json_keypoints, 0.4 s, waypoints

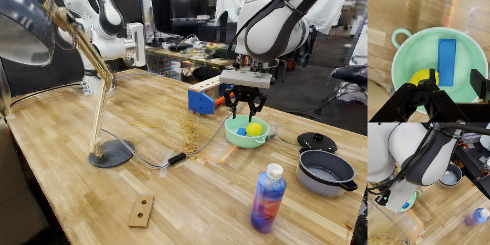R 589 57 92, -1 -1 -100, 91 42 -1, 50. Camera 217 588 428, 70 -52 -49, -61 -79 -2
{"arm": {"points": [590.6, 57.9, 212.3, 557.5, 42.2, 92.8, 621.3, 72.0, 91.9]}}

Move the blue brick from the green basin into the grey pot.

{"arm": {"points": [595.9, 58.3, 166.7, 562.9, 42.4, 47.1, 627.2, 72.5, 46.4]}}
